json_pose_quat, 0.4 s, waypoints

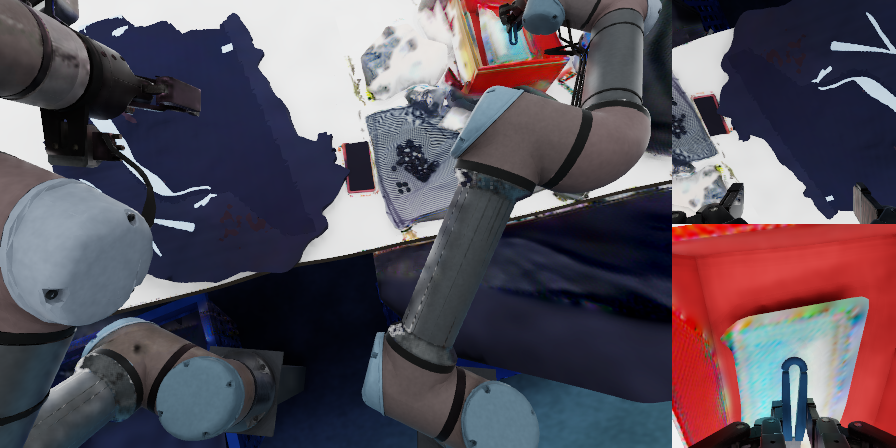R 954 -393 126, 39 -4 -92, -9 99 -8, 22. L 377 277 439, 49 -3 -87, 2 100 -2, 88. Camera 64 1 819, 37 6 -93, 8 -100 -3
{"right": {"position": [0.954, -0.393, 0.126], "rotation": [0.199, -0.051, 0.978, -0.031], "gripper": 0.022}, "left": {"position": [0.377, 0.277, 0.439], "rotation": [0.255, 0.010, 0.967, -0.012], "gripper": 0.088}}

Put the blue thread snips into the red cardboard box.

{"right": {"position": [0.962, -0.394, 0.090], "rotation": [0.198, -0.049, 0.978, -0.031], "gripper": 0.004}}
